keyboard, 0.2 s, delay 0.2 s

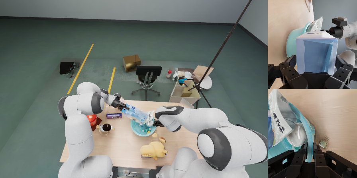R 208 981 387, -42 91 6, 90 42 -14, 12. L -31 932 496, 86 19 -47, 14 -98 -13, 84. Camera 1064, 2 78 63, 100 -2 0

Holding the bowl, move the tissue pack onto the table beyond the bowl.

R> x11
